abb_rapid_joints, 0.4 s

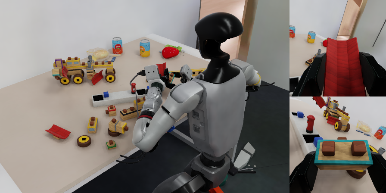R joints -12 -54 34 -14 27 -10 -9, 327 -106 80, 88 48 -4, 47 -82 32, 63. L joints -18 47 -29 -41 -64 4 3, 267 0 187, 62 -76 18, -77 -55 31, 44. Camera -525 738 754, 65 -54 -54, -64 -77 -1
T_ROB_R: MoveAbsJ [-11.8,-53.8,34.1,-14.2,26.6,-9.8,-9.3], vmax, fine, tool0;
T_ROB_R: g_MoveTo 63.3;
T_ROB_L: MoveAbsJ [-17.7,47.4,-28.6,-41.0,-64.0,3.9,2.9], vmax, fine, tool0;
T_ROB_L: g_MoveTo 43.7;

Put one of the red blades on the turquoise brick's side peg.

T_ROB_R: MoveAbsJ [-9.4,-53.1,30.4,4.1,3.5,-50.3,-4.8], vmax, fine, tool0;
T_ROB_R: g_MoveTo 49.5;
T_ROB_L: MoveAbsJ [-19.3,37.6,-35.6,-31.7,-58.4,-4.7,-18.3], vmax, fine, tool0;
T_ROB_L: g_MoveTo 30.2;
